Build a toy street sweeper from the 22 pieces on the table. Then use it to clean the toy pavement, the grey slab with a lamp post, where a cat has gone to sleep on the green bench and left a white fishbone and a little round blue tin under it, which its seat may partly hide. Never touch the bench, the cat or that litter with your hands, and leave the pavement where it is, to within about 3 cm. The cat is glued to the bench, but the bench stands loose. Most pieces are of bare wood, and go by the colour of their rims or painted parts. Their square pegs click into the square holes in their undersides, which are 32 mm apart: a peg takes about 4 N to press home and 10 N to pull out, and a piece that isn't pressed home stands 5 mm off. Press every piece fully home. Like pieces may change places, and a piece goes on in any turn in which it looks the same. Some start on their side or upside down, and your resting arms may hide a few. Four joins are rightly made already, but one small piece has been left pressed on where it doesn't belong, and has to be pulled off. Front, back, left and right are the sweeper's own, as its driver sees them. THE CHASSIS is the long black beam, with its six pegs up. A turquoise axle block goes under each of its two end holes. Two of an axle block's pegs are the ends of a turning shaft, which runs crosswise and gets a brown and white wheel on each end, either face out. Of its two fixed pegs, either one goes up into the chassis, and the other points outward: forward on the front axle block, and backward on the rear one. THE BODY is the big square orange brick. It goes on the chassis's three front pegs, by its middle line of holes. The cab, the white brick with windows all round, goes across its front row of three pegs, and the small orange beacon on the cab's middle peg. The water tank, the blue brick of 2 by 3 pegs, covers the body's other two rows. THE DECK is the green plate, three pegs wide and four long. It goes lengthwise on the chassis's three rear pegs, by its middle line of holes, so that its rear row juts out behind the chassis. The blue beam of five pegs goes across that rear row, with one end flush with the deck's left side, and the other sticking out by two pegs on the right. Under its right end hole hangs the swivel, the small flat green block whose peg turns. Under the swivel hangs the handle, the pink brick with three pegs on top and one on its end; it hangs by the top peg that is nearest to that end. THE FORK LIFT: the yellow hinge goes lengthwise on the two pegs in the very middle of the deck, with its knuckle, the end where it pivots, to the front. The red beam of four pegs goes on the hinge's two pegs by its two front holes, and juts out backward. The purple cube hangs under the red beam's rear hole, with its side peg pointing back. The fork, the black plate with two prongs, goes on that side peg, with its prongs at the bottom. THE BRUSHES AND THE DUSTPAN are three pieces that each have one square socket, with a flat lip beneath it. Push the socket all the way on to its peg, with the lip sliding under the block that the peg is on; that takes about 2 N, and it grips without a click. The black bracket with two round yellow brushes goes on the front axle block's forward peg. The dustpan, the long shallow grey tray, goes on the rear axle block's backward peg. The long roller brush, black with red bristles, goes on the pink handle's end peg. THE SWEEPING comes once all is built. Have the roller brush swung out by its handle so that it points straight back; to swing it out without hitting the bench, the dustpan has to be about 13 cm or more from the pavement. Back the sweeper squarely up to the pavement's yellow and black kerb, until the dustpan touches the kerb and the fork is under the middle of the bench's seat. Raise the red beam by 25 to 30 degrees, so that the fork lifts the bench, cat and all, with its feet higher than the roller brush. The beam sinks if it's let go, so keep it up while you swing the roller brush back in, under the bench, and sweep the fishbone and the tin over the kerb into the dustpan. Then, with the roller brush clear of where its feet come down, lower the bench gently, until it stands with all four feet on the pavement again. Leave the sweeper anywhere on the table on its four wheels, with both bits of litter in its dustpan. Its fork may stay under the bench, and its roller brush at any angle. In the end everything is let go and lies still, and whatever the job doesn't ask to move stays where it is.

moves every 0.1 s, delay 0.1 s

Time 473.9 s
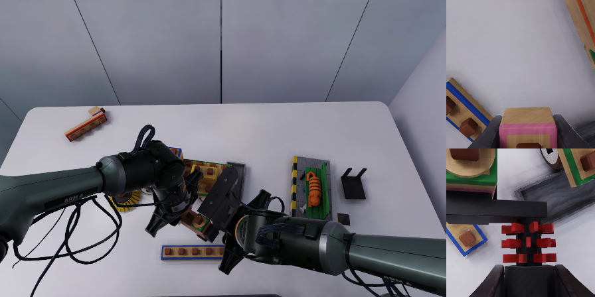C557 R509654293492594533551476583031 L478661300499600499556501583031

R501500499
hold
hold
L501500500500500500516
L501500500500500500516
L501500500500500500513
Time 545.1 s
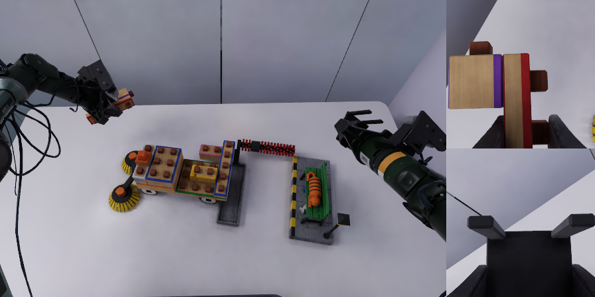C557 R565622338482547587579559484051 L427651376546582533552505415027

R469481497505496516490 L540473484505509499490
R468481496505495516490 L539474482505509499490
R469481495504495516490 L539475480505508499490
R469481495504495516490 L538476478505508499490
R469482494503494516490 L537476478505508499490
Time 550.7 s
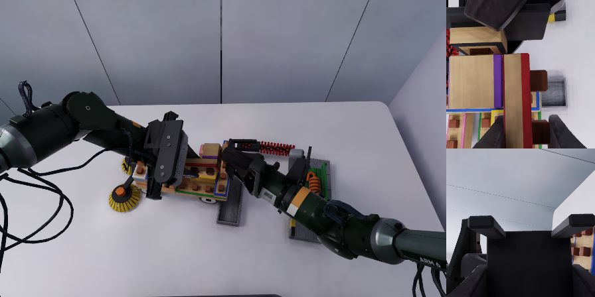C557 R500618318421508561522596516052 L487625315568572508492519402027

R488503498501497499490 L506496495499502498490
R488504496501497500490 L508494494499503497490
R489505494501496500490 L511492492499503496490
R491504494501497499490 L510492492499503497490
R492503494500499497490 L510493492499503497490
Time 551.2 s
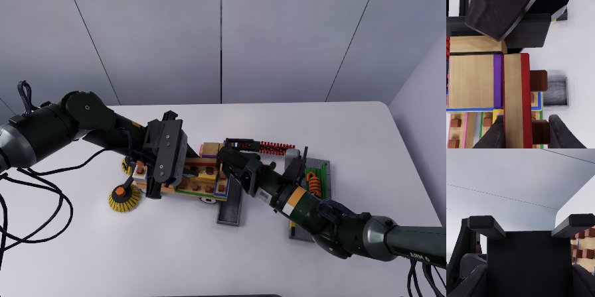C557 R499618319421506561521596517052 L487625316568572509492520402027

R493503494499497496490 L511493492499503497490
R494503494499495495490 L511492491499503497490
R494503494499493498490 L511492491498503497490
R494504494499493500490 L511492491498503497490
R496503495499496500490 L509494493499502497490
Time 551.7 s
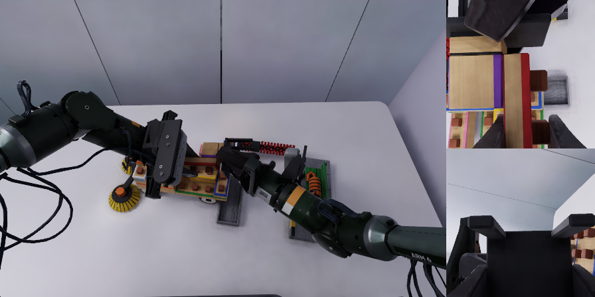C557 R499618319421507560522596517052 L487625316568572509492520402027

R497502496499498500490 L506496495499501498490
R498501497499500499490 L504498497
R499501498500501499490 L502499498499500500490
R502501498 L502500499
R504500497 L501500499
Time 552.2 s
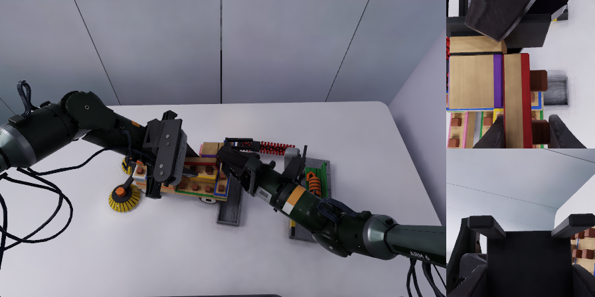C557 R499618319421507560521596517052 L487625316568572509492520402027

R504500497
R503500497
R502500498
R502501498
R502501498
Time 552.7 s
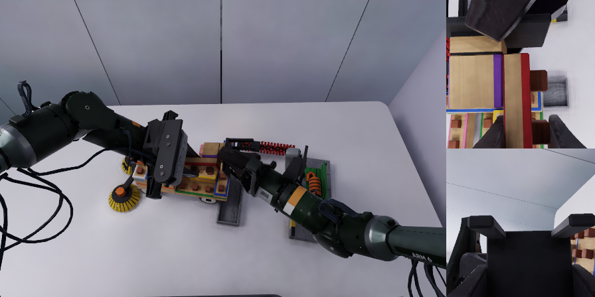C557 R499618319421507560522596518052 L487625316569572509492520402027

R502501498
R502501498
R501501498
R501501499
L499501501
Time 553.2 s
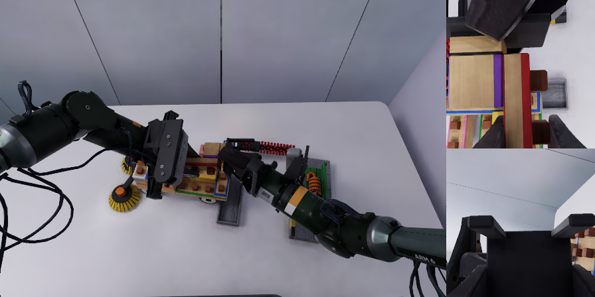C557 R499618318420507560522596517052 L488624315569572508492519402027

L499502501
L499502501
L499501502
L499501502
L499501502
L499501501
L499501501
L499501501
L499501501
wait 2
L499501501501500500516
L499501501501500500516
L499501501501500500513
R500498500
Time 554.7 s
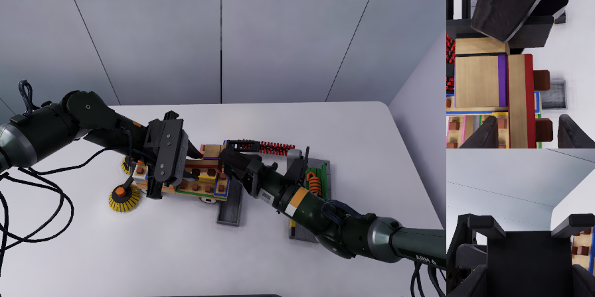C557 R500619318420509560523596517052 L488625315569572508492519402040

R499496501
R499496501
R499496501
R499497501 L493492499
R499497501 L486484499
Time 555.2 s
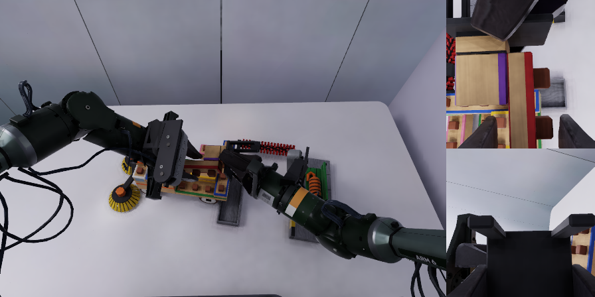C557 R500619318420509560523596517052 L487625315569572508491519402041

R500497501 L483476502500497499500
L482472504500495497500
R501498513495506505490 L487475509499492496519
R503497525491512509490 L491481512499490494519
R505498532486516511490 L496485511499491494509
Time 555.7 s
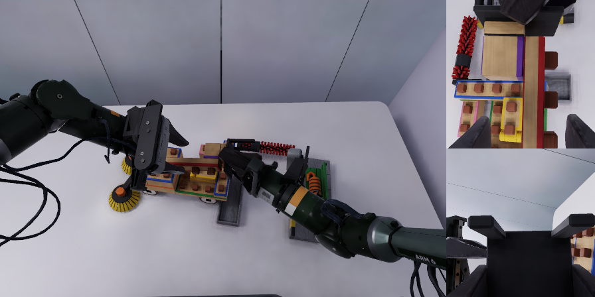C557 R500617320422507562521597516052 L481618318570570513499519402055

R506502533484517512490 L498487510499492495500
R505506530482516512490 L498491509499493496500
R504508527482516513490 L498492510500492496500
R503509524481515513490 L497491514500490495500
R503511521481514514490 L495491517499488493500
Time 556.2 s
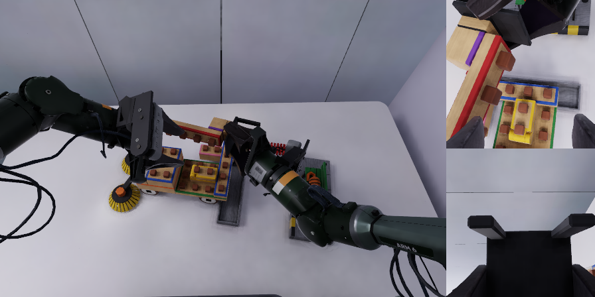C557 R502616333437508577505600494052 L480615321573566518510516402059

R502512518481513514490 L492493522498484492500
R499514515481512514490 L489495525497481491500
R497515512481512515490 L487498528496479491500
R496516510481512515490 L485500529496478491500
R495517507481511516490 L482504528495478492500
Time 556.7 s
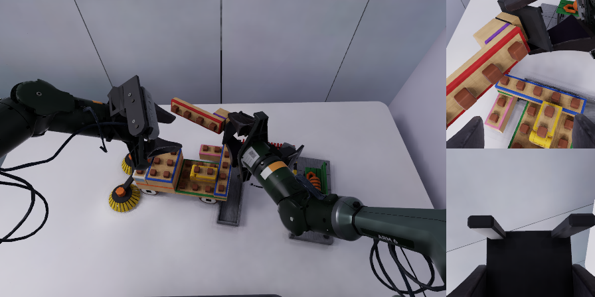C557 R503619340450515585482595473052 L476615330574559532533511406059

R493517505480510516490 L480508528495478492500
R490518502480509516490 L481511525495481494500
R489518500480509516490 L483514522495483495500
R487519498480509516490 L486514517495487497500
R485519496480508517490 L489513513495490497500
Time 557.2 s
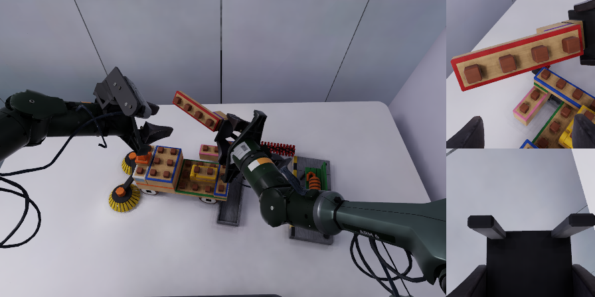C557 R500624342459526587458580457052 L468618339568555548557502418059

R483520493480508517490 L493509508497494498500
R481519491480507517490 L497505504498496499500
R480518489481506517490 L499503502
R480517489482505515490 L500502501
R482514490485504513490 L501502501
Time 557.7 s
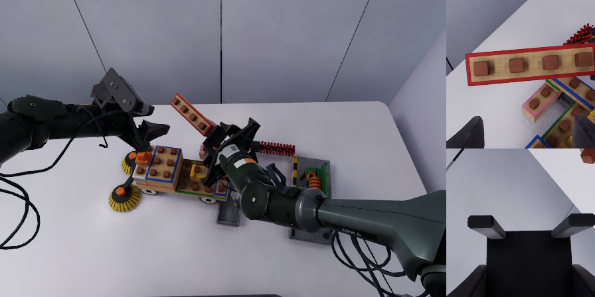C557 R495630340463537585437556447052 L466620341566555552563498422059

R484512490487503510490 L501502500
R486510491490502508490 L501502500
R487509491491501507490 L501502500
R488509492491500507490 L501502499
R487509492491500507490
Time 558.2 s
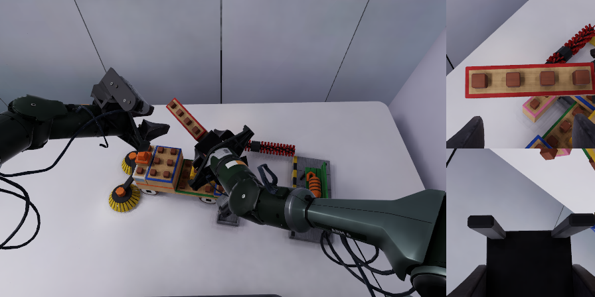C557 R491633338463544582428542445052 L466621341565555552563498423059

R487509491491500507490
R489507492493500505490
R492506493495499503490
R493505495497499502490
R494505496497498502490
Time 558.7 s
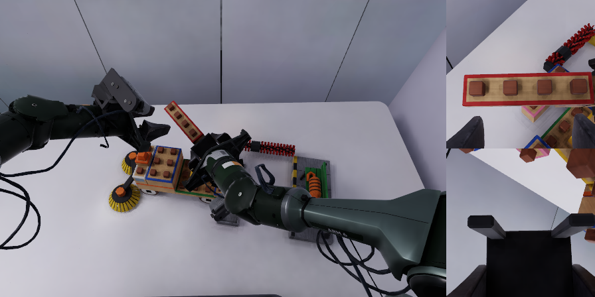C557 R489634337462546580424534444052 L466621341565555552563498423059

R494504496498498501490
R494504496498498501490
R495503497
R496502497
R497500498
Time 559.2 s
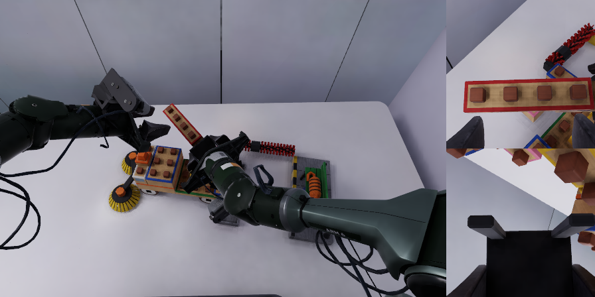C557 R488635336461548579424532443052 L466621341565555552563498423059

hold
hold
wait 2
L504503503
L508506505
L512509507
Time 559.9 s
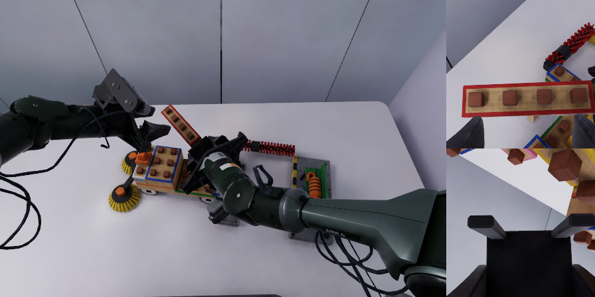C557 R487635335460548579425532443052 L467622341565556551563498423059

L513508509
L513506511
L513503512
L512501512
L510500511
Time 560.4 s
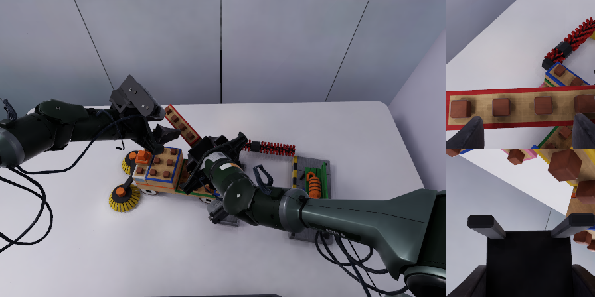C557 R487635335460548579425532443052 L471627343565557550563498422059

L507498509
L506497508
L507497508
L508498508
L508499508
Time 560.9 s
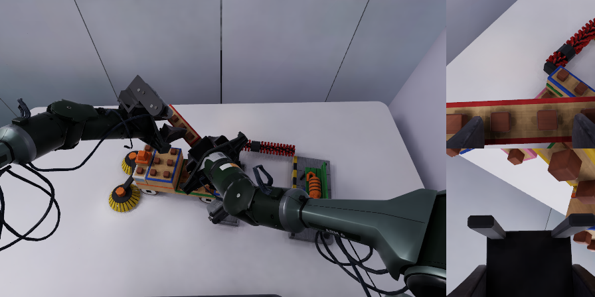C557 R487635335460548578425532443052 L474630346565557550563498422059

L506497507
L504495505
L502493504502499499460
L502494504501499499460
L503494503501500498460
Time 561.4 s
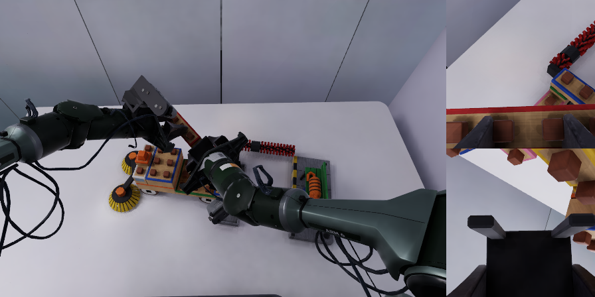C557 R487635335460548578425532443052 L474631347564557552564499423045

L502494503501500498460
L502494502501500499460
L502494502
L502496502
L501496501
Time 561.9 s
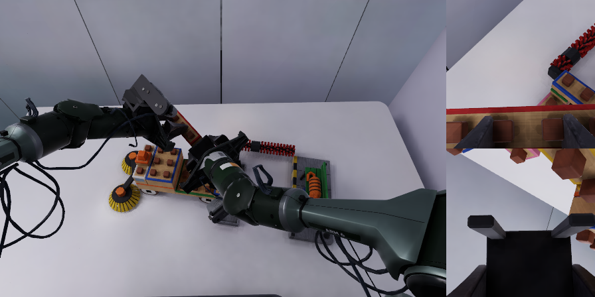C557 R488635336461547579424532443052 L475630348564557552563499423045

R499502499 L501497500
R499502499 L501497500
R499502498 L501497500
R499502498 L501498500
R499502498 L501498500
R499502499 L501498500
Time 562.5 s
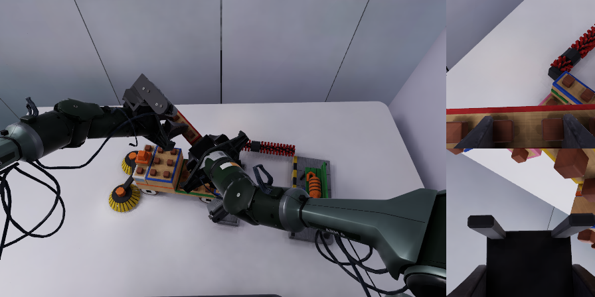C557 R488635336461547579424533443052 L475630348564557552564499423045

L501498500
L501498500
R500501499500500500515
R500501499500500500515
R500501499499500500513
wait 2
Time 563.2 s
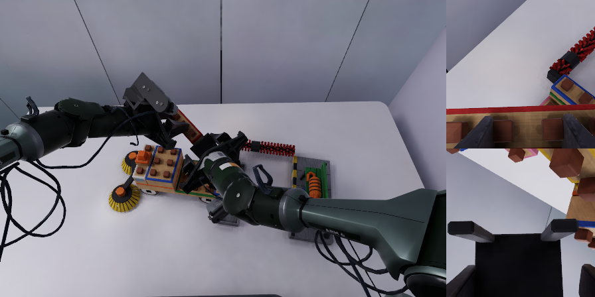C557 R487635336460547579425532443065 L475629348564556552564498423045

hold
hold
R506495491
R510489482
R513481481503497498500 L498501500
R514475485505493496500 L497501501
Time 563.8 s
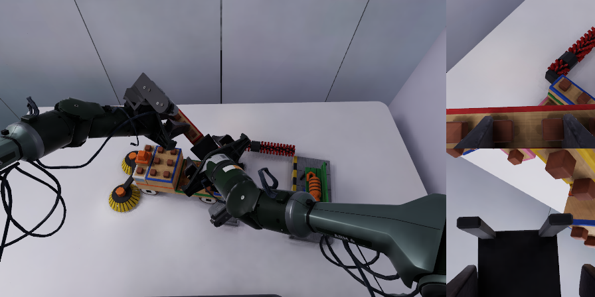C557 R489633332460548578425531442066 L476629347565556552563498423045

R514471495509489492500 L497501501
R516470503512487489500 L497502501
R519471509514486487500 L497502501
R520472510516485485500 L498502500
R520473508516485484500 L498502500
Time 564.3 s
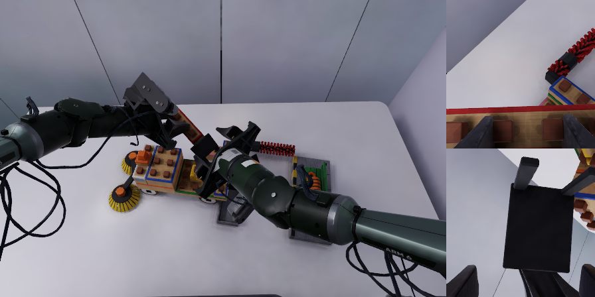C557 R492622330451544575440545434066 L476629348565556552563498423045

R521475506516486483500
R523477504516487483500
R524479503516487482500
R525481502516488481500
R526482501516488481500
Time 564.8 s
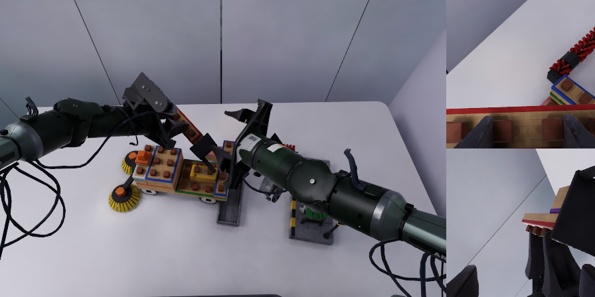C557 R499613331443540572465568435066 L475629348564556552564498423045

R527484500516489480500
R527486499516490480500
R528488498515491479500 L511499490495502500490
R528489498515491479500 L523497479490504499490
R521493500511494485500 L523496481491504499490
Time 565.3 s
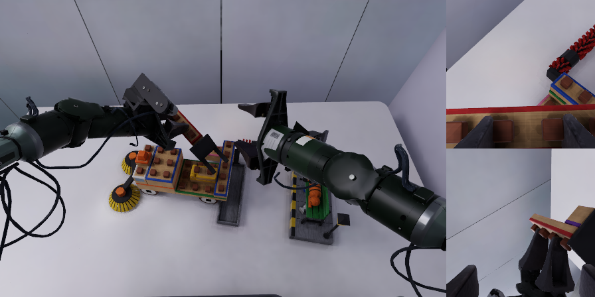C557 R508607329441540570494584446066 L476630347564558551564497423045

R522494499510495484500 L527496476489505500490
R525494498511494482500 L527498473487504502490
R531494496512494479500 L528501469484502504490
R532495495513493477500 L527504467483501506490
R533497494513493477500 L522506470484499508490
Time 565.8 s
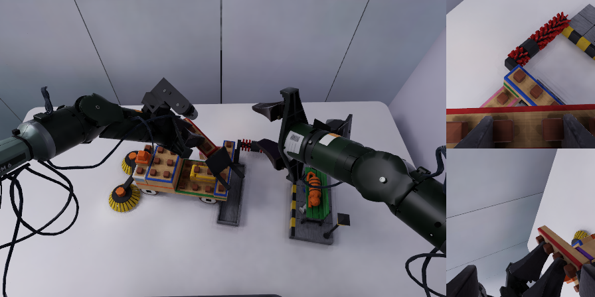C557 R517605327443544569519589459066 L486630337564567538561485422045

R533498493512493476500 L518508473485496510490
R534499492511494476500 L513510478487493511490
R535500492511495475500 L510511482489491512490
R536501492510495475500 L508512486491489513490
R536502491509495474500 L507512489493487513490
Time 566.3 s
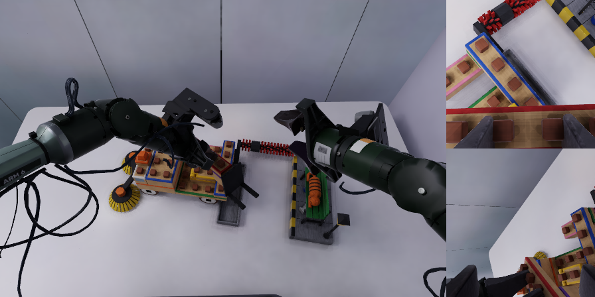C557 R529605323449551569549583474066 L491632326552581529569481431045

R537502490508495474500 L506510493495485513490
R538503489508496474500 L505509497498483512490
R539504488507496474500 L505506501501482511490
R539505487505496473500 L505505504503481510490
R540505486504497473500 L506503507506480507490
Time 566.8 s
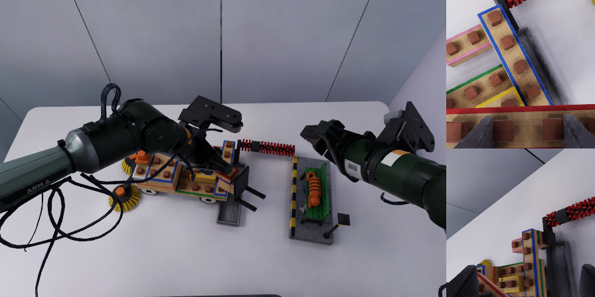C557 R543607318462560570576564486066 L492635323531589534585490448045

R540505485503497473500 L507502509508479506490
R541505483503498473500 L510502510510479504490
R541505482501498473500 L513502511512479502490
R540505481500499474500 L514506510512482500490
R536504483499499477500 L514509509511485500490
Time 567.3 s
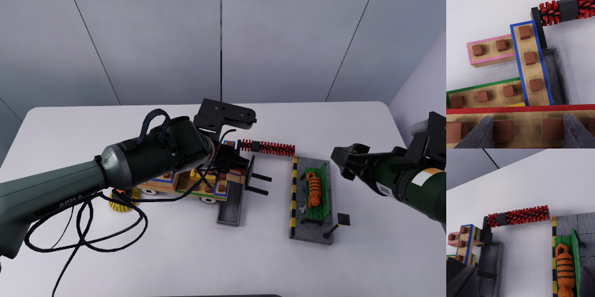C557 R558610310480569570593535492066 L495635326513585551597500474045

R531503485500500481500 L513510508509489500490
R521502492501500487500 L510506506506493500490
R517501494500500490500 L505508502503497500490
R516500494500501491500 L501510500
R516499494500501491500 L500512498502499501490
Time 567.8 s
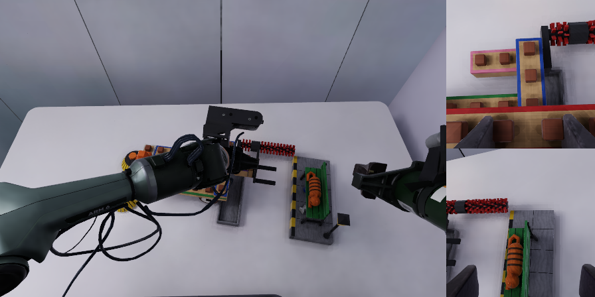C557 R567612305493573568599516494066 L498639328507581559599501487045

R515498495501501491500 L501513498
R514498496501501492500 L502511498
R514498496501501492500 L503511498
R513499496501501493500 L503512497
R513499496501501493500 L503512497
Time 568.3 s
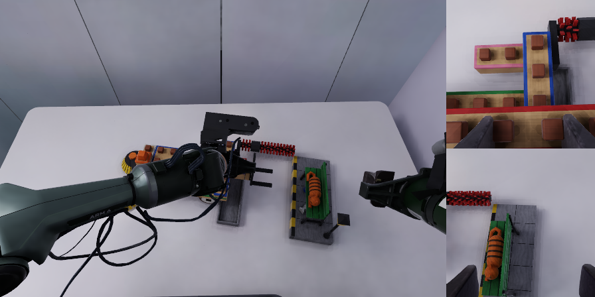C557 R571612302499574567600507494066 L496642327505580560599502489045

R511499498501501494500 L504510498
R508498500501501496500 L505507498
R507498501502501497500 L505505498
R506498502502501498500 L505505498
R505497502502501498500 L504505499
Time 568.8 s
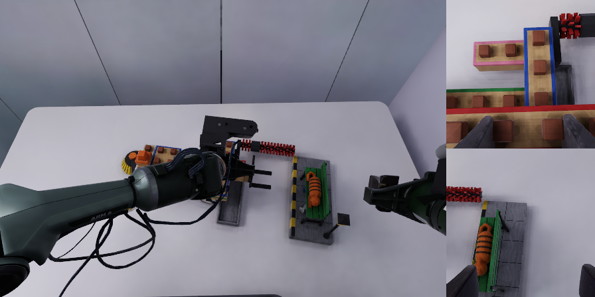C557 R574612300502575566600502494066 L496644327505580560599502489045

R503497502 L504504499
R502497502 L504504499
R502497502 L502502499
R502498502
R501499502
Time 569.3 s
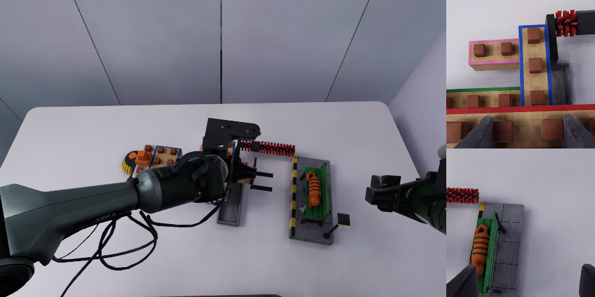C557 R574612301503574567600501494066 L497645326506580560599502487045

hold
hold
hold
hold
hold
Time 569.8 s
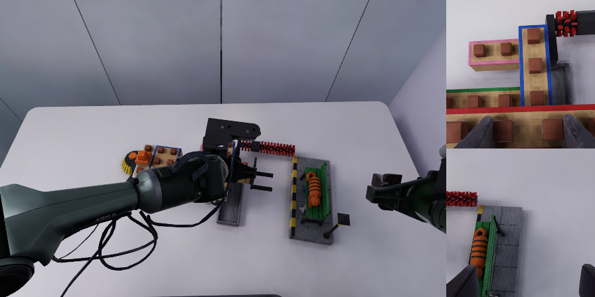C557 R575611301504574568600501493066 L497645326506580560599502487045

L498501498
L495502497
L494502496
L495498497500499498490
L497496498
L498496499
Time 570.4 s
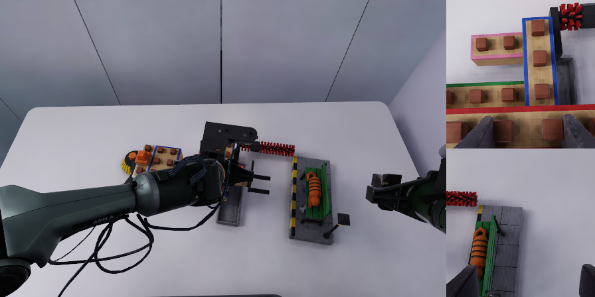C557 R575611301504574568600501493066 L496646325505580560599503487045

L499496500
L499496500
L499497500
L500497500
hold
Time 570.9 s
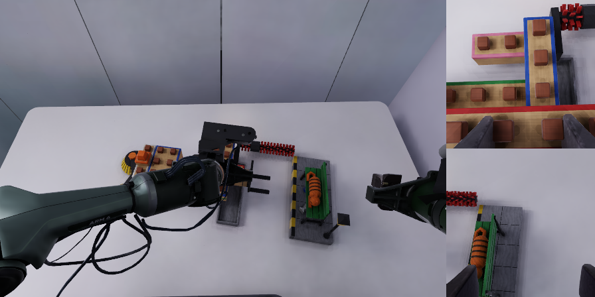C557 R575611301504574568600501493066 L495646325506580560599502488045

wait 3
L500500501
L501500502
L501500502
L500501502
hold
L500501501
L499502500
L499503500
L499504500
L498505499
L498506499
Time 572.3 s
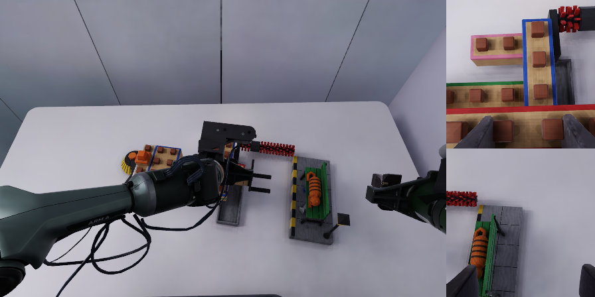C557 R575611301504574568600501493066 L496646325507580560599501488045

L497507499
L498506500
L498505500
L498505500
L498505500
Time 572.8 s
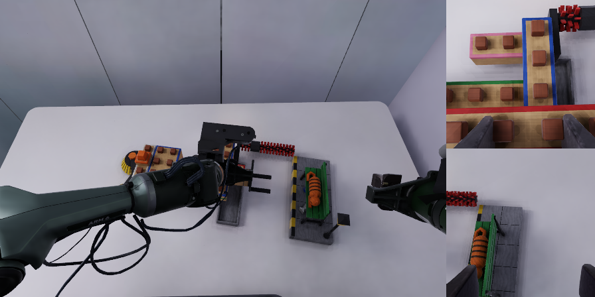C557 R575611301504574568600501493066 L496646325507580560599500489045

L498505500
L498505500
L498505499
L498504499
L498504499
L499504499
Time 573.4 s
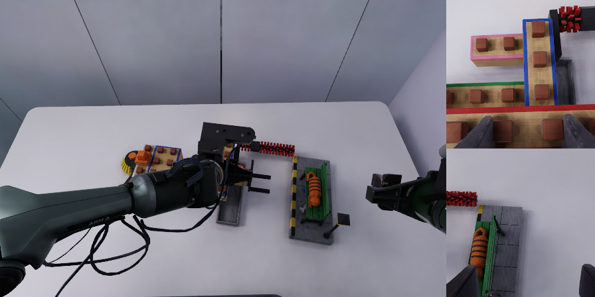C557 R575611301504574568600501493066 L495646325507579561599501488045

L499504499
L499503499
L499503499
L499503499
L499503499
L499503499
L499503499
L499503499
L499502499
L499502499
L499502499
L499502499
L499502500
L499498500
L499494500
L499492500
L499490500
L500492501
L500494501
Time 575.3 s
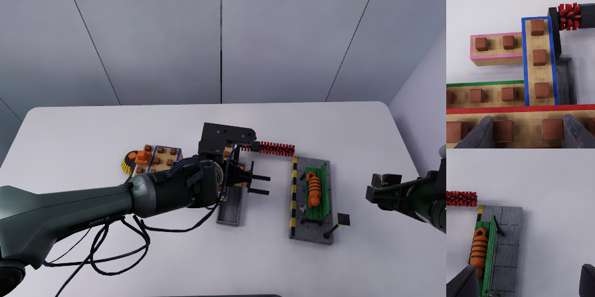C557 R575611301504574568600501493066 L495646325507579560599502486045

L500494501
L500494501
L500494501
L500494501
L500494501
L500494501
L500494501
L501494501
L502494501
L502495501
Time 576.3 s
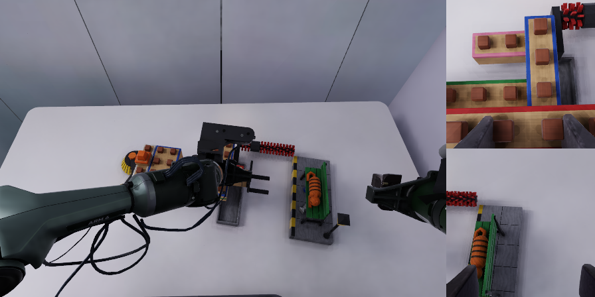C557 R575611301504574568600501493066 L495646325506580560599502488045

L502495501
L502495501
L502496501
L502496501
L502496501
L502497501
L502497501
L502497501
L501497500
hold
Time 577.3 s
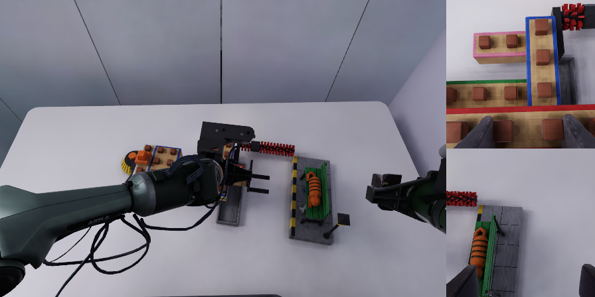C557 R575611301504574568600501493066 L495646325506580560599501489045

hold
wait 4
L500501501501501501490
L500502503
L500502503
L500503502
